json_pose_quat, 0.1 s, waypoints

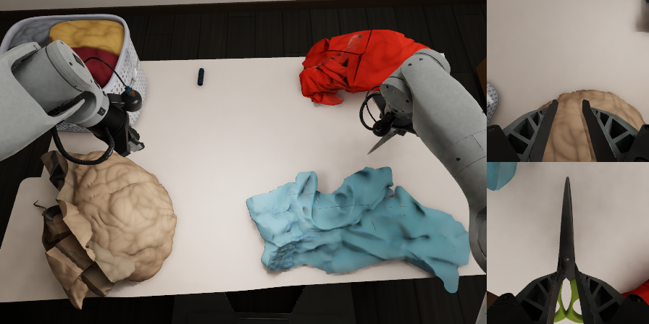R 560 -338 89, 13 -22 -97, 77 64 -5, 17. L 470 278 216, 8 -15 -99, -87 -50 0, 32. Camera 153 0 845, 39 6 -92, 2 -100 -6
{"right": {"position": [0.560, -0.338, 0.089], "rotation": [0.106, 0.417, 0.899, -0.076], "gripper": 0.017}, "left": {"position": [0.470, 0.278, 0.216], "rotation": [0.042, 0.862, -0.500, 0.072], "gripper": 0.032}}

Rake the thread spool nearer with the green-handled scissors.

{"right": {"position": [0.628, -0.264, 0.191], "rotation": [0.317, 0.171, 0.909, -0.207], "gripper": 0.000}, "left": {"rotation": [0.043, 0.860, -0.503, 0.071], "gripper": 0.031}}
